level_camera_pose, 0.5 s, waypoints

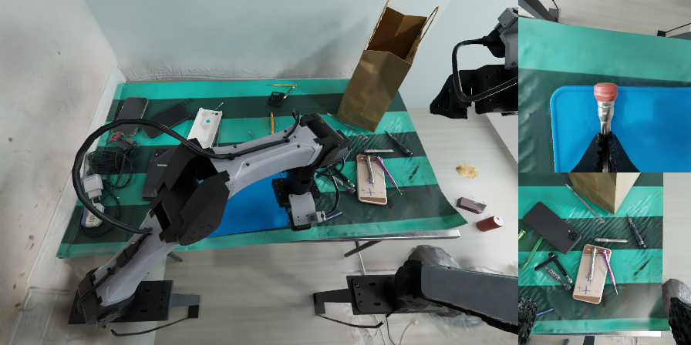R 359 301 298, -1 88 48, 100 -2 5, 94. L 86 579 208, -8 97 -25, -98 -13 -18, 6. Camera 609, 1 88 48, 100 -1 0
R590575324499588548600498505094 L521645302492597475402487482006

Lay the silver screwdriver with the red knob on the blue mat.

L519646299488594468403482483000
